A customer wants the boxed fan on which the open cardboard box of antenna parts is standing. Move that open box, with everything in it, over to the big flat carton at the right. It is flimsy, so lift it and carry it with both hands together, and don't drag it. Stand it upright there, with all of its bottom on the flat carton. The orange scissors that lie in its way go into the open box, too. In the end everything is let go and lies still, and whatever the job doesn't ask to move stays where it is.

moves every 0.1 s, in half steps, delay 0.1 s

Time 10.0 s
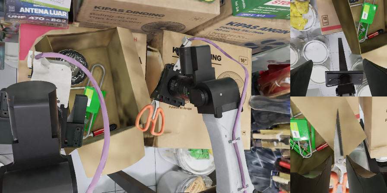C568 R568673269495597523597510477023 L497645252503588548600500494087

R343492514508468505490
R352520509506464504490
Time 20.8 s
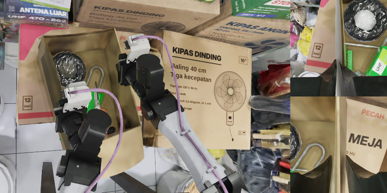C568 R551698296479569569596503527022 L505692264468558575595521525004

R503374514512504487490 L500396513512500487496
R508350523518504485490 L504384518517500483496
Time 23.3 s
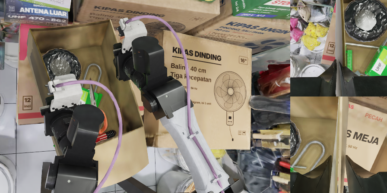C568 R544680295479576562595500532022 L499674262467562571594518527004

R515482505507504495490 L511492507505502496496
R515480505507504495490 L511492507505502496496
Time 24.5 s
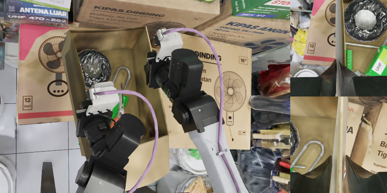C568 R566674291490573567597493523022 L518671262476559577597514520004

R647456494515516495490 L635486515507510485496
R647454494515516495490 L636484513507510485496
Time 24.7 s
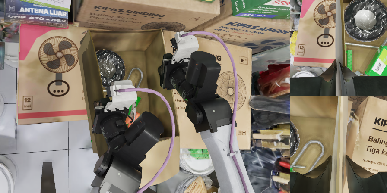C568 R580675290493574567598493517022 L531672264480559578598514514004

R646454492515516495490 L638484512507510485496
R645454490515514495490 L638484512505510485496
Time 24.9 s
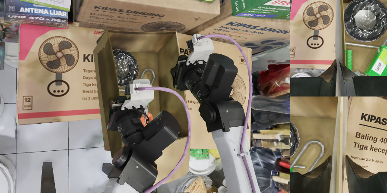C568 R591675290496574568599493513022 L541672266483559579598514511004

R645454490515514495490 L638484510505510485496
R645454488516514492490 L638484510505510483496
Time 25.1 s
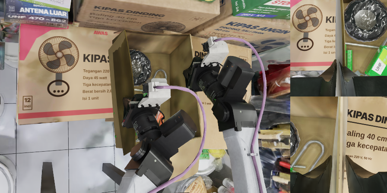C568 R600675290498574568599493510022 L549672267485559580599514508004

R643452489516514492490 L635484509503508484496
R641452490514512493490 L634482507503508484496
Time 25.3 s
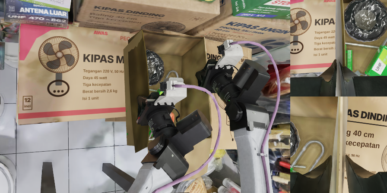C568 R614675288501573568600494505022 L562672269489559580599514502004

R642454492514512491490 L637484508503508484496
R640454499512510491490 L636484511503506484496
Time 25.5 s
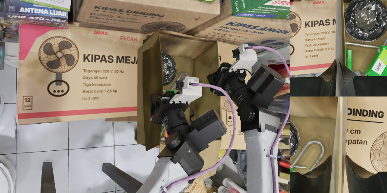C568 R625675287504573569600494500022 L572672270493559580599514498004

R639456501510510492490 L636486511503506486496
R634460501510510492490 L633490510503506486496
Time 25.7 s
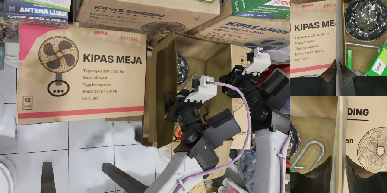C568 R634674286507572569600494497022 L580672271495560580599514495004

R633462499510510492490 L631492508503506486496
R602482500510506492490 L601512504503504486496
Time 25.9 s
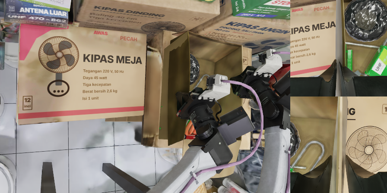C568 R647674286509572568600494493022 L593672272499560580599514491004

R573502503510504492490 L575532501503500486496
R538514505508500493490 L544542497502498487496
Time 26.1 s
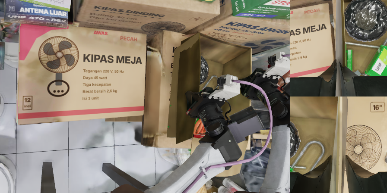C568 R656676285512572568599493490022 L601674273501559581599513489004

R518522504507500495490 L526542495500498489496
R510528498 L516546490499498492496
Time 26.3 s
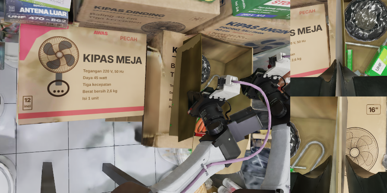C568 R658678286513570570599492490022 L603677274502558581599512489004

R507534495 L512548487499498492496
R506534494 L512548485497498492496
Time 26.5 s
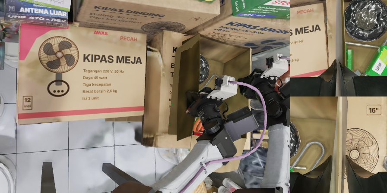C568 R658681287513570571599491490022 L603681274502558582599512490004

R504532494 L512546485497500492496
R505534492 L512548485497500492496
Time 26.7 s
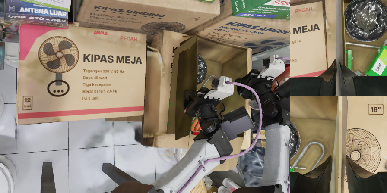C568 R658683287513569571599491491022 L604683275502558582599511490004

R505542490 L510554481497500492496
R503508486 L507516478496500495496
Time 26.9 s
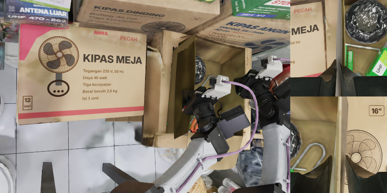C568 R658685288513568572599491491022 L603686276502557582599511490004

R505478483496504499490 L506486476494500496496
R505478485496504499490 L509486478494498496496
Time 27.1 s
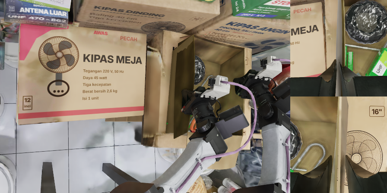C568 R658685288512567573599491491021 L603686276502557582599510490004

R509480488 L512486481496500495496
R511484490 L515494484498500494496
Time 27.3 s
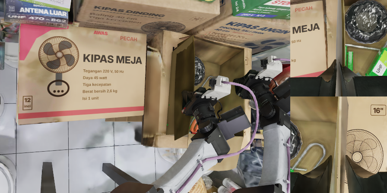C568 R658685287511568572599492492021 L603685275501558582599511491004

R512482491499506496490 L516496486500500494496
R512484491499506496490 L516496486499500492496
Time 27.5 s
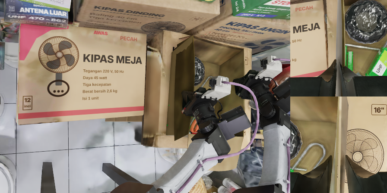C568 R657685287511569572599492492021 L603685275501558582599511491004

R514482491499506496490 L514496486499500492496
R514482491499506496490 L514496486500500494496
R514482491499506496490 L514496486500500494496
R514482491499506496490 L514496486499500492496
R514482491499506496490 L514496486499500492496
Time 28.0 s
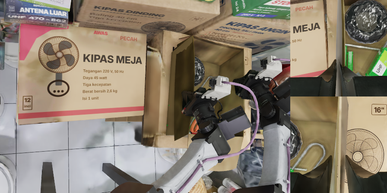C568 R657685287511569572599492492021 L603685275501558582599511491004

R512482493501504496490 L515496488499500492496
R511484496 L516496486499500492496
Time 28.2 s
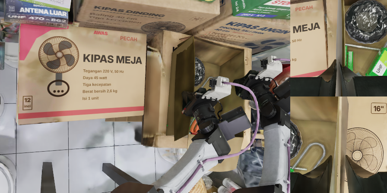C568 R658685286511570571599492492021 L603685274501558582599511491004

R510484498 L516496486499502492496
R508484499 L517496488499500492496
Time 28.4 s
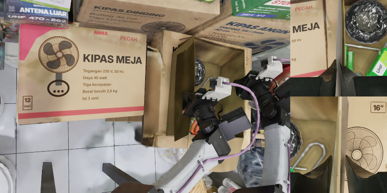C568 R658685286512570571599492492021 L603685274501558581599511490004

R508484499 L516496486499500492496
R508484499 L517496488499500492496
R508484499 L515496488499500492496
R508484499 L517496488499500492496
R508484499 L517496488499500492496
R508484499 L517496488499500492496
R508484499 L517496488499500492496
R506484500 L515496488499500492496
R505484502 L514496491499500492496
R505486502 L511496494500500494496
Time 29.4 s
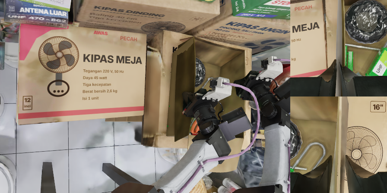C568 R658685286512570570599492492021 L603685274502558581599511490004

R503486503 L509496495500500494496
R503486503 L509496495
R503486503 L509496495500500494496
R503486503 L509496495500500494496
R503486503 L509496495
R503486503 L509496495500500494496
R503486503 L509496495500500494496
R503486503 L509496495
R503486503 L507496495
R501488504 L507496495
R501488504 L505496496
R499488503 L505498496
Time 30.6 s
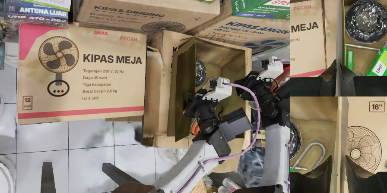C568 R659685285512570570599491492021 L604685274502558581599510490004

R499488503 L505496496
R499488503 L505498496
R501488502 L505496496
R499488504 L505496496
R501488502504502499527 L505496496499500496540
R499488503504502499527 L505496496499500496540
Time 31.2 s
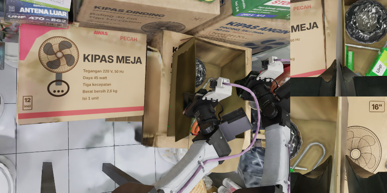C568 R659684285512570570599491491023 L604685274502558581599510490010

R499490503504500499522 L505498496499500496531
R492512503 L506498494499500496505
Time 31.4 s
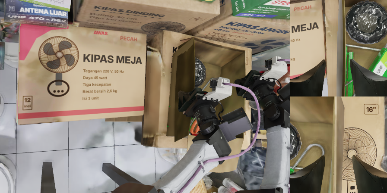C568 R660680286515567572599488490047 L604685274502558582599510491043

R491536499494500506500 L506500494
R491542499493500509500 L506500494
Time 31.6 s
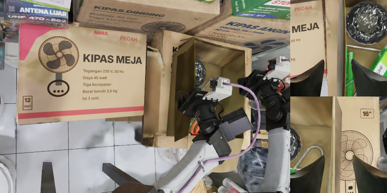C568 R660678286516566574599487490047 L603685274502557582599510491046

R491542499493500509500 L508500493
R491542499493500509500 L508500493
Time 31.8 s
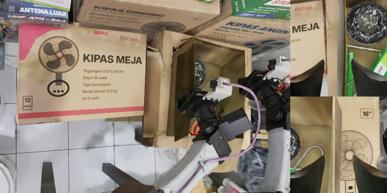C568 R660678286516566573599487490047 L603684274501557582599510491047

R489522500493500509500 L508480493
R489502498493500509500 L507460491
R491476499496498506500 L508440493500502494500
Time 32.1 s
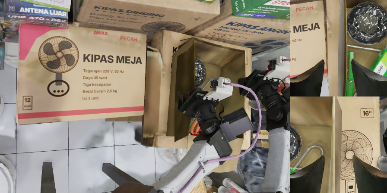C568 R660677286516566573599488489047 L603684274501557582599511491047

R492464501499498503500 L510432492501502491500
R491442499504498501500 L507416491504502488500
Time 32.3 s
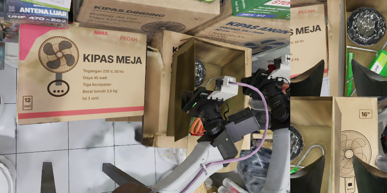C568 R660672286516566573599488489047 L603677274501557582599510491047

R490424497508498499500 L507398491507502485500
R476420475513498495500 L486400473510502481500
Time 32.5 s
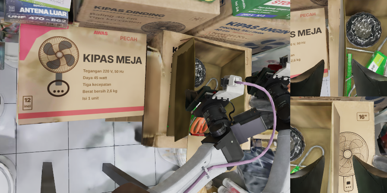C568 R660668286516566574599488489047 L603673274502556583599509492047

R464426453517498494500 L465404455513502478500
R454462436512498498500 L447430441510502481500
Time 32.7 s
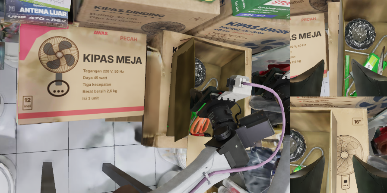C568 R659656284519560578598484488047 L603663273505552585600504492047

R452504432505498502500 L439458437508502487500
R467552461495496508500 L459498457
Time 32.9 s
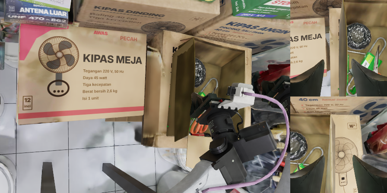C568 R656647278523552582597480486047 L599655269509547588600498491047

R480578490490496512500 L483528476
R489580506488494513500 L498538490493502505500
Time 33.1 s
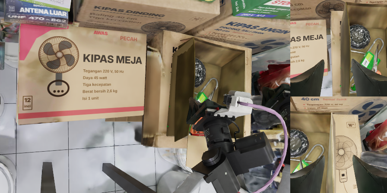C568 R654645274524550583597479485047 L595652266510544589600495492047

R489576506486494514500 L501536491493504505500
R489566506488494513500 L503530490492504503500
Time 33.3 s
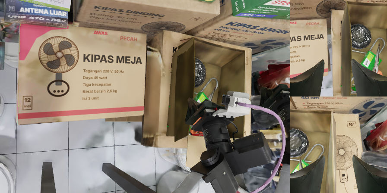C568 R654647274524550583597479485047 L595653266509545589600495492047

R489566506488496513500 L501532491493504505500
R489566506488496513500 L501530491493504505500
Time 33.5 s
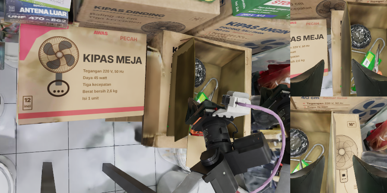C568 R654647274524550583597479485047 L595653266509544589600495492047

R489566506488496513500 L500530489493504505500
R489566506488496513500 L500530489493504505500
R489566506488496513500 L501530491493504505500
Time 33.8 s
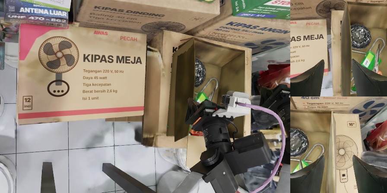C568 R654647274524551583597479485047 L595653266509544589600495492047

R489558506490496512500 L501530491492504503500
R492544507493496509500 L501530491492504503500
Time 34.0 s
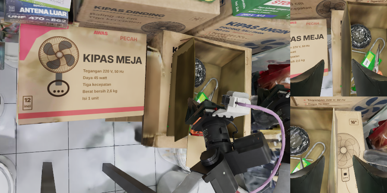C568 R654651274522553582597481486047 L595653266509544589600495492047

R494526506496496506500 L501530491493504505500
R496514506 L503528490492504503500
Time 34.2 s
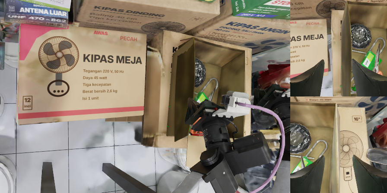C568 R653654274521555581598483487047 L595653266509545589600495492047

R496512506 L501528491492504503500
R498512505 L501528491492504503500
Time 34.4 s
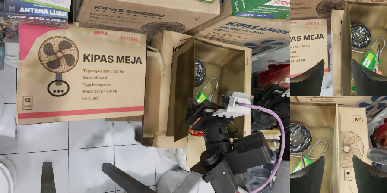C568 R653654274520555581598483487047 L595653266509545589600495492047

R498512505 L501528491492504503500
R498512505 L501528491492504503500
R498512505 L503528490492504503500
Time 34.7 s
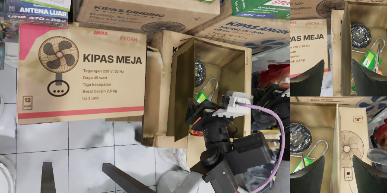C568 R653654274520555581598483487047 L595654266509545589600496492047

R498512505 L503524490494504502500
R498512505 L504514492
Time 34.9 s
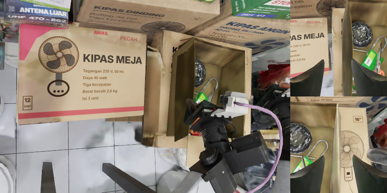C568 R653654274520555581598483487047 L595655266509546589600497492047

R498512505 L504512492
R499510503 L504508494
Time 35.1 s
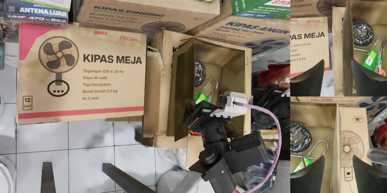C568 R653654274520555581598483488047 L594656266509546588600497492047

R499506503 L504508494
L504508494
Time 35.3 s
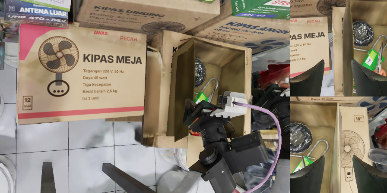C568 R653655275519556581598484488047 L594656266509546588600497492047

L504508494
L504508494
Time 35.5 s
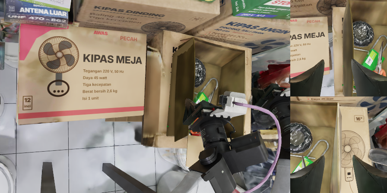C568 R653655275519556581598484488047 L594656266509546588600497492047

L504506494
L504502494
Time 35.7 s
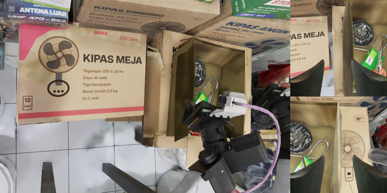C568 R653655275519556581598484488047 L595657265509547588600497491047

L502502495
L502502495
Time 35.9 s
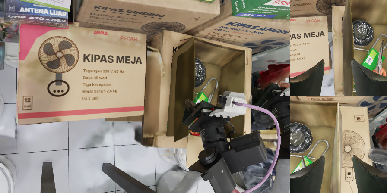C568 R653655275519556581598484488047 L595657265509547588600497491047

L502502495
L504502494
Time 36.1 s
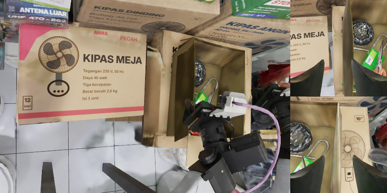C568 R653655275519556581598484488047 L595657265509547588600497491047

L504502494
L503502497
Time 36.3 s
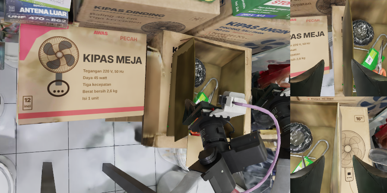C568 R653655275519556581598484488047 L595657265509547588600497491047

L503502497
L503502497
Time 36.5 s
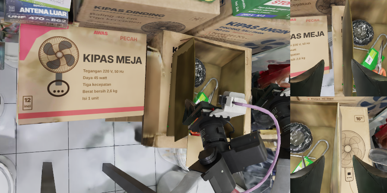C568 R653655275519556581598484488047 L595657265509547588600497491047

L503502497
L503502497
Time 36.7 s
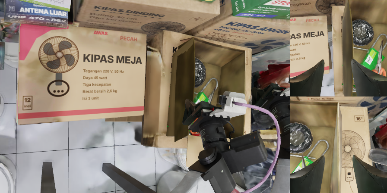C568 R653655275519556581598484488047 L595657265509547588600497491047

L503500497
L503500497
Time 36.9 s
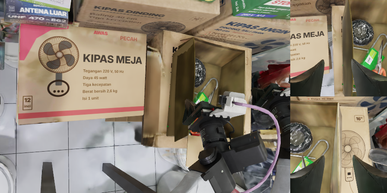C568 R653655275519556581598484488047 L595657265509547588600497491047

L501500497
done
